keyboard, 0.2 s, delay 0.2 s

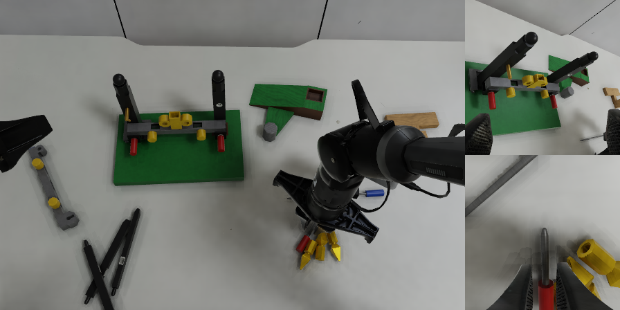R 132 672 227, -5 100 -9, 82 -1 -57, 14. L -249 449 265, 55 44 71, 73 -66 -16, 69. Camera 700, 0 89 47, 100 0 0

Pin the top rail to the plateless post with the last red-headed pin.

R> f2 x1
